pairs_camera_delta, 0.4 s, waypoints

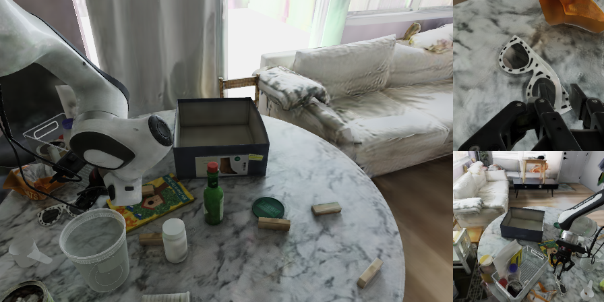R -369 127 746, -71 48 51, 20 -56 81, 30. Camera 576, 2 -81 -58

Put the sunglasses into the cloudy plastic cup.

position x=+1 y=-2 z=-3 rotation rx=+0.0 ry=+0.2 rz=+0.1
